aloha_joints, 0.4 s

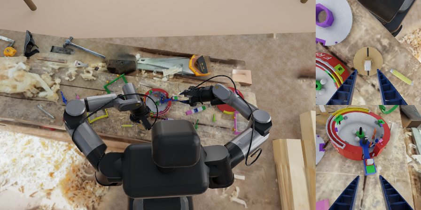R joints -55 -71 69 -87 46 -41 -5, 414 -144 52, 14 71 -68, 98 -3 17, 40. L joints -83 58 -81 -112 -82 -70 -12, 277 103 71, -21 -14 -97, -53 85 -1, 38. Camera -14 33 1271, 30 -2 -95, -5 -100 1
[-1.444, 1.012, -1.413, -1.960, -1.431, -1.230, -0.204, 0.38, -0.964, -1.232, 1.206, -1.512, 0.810, -0.721, -0.089, 0.39]

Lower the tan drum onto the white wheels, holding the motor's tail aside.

[-1.409, 0.979, -1.448, -1.949, -1.475, -1.194, -0.216, 0.38, -0.964, -1.232, 1.206, -1.512, 0.810, -0.721, -0.089, 0.40]
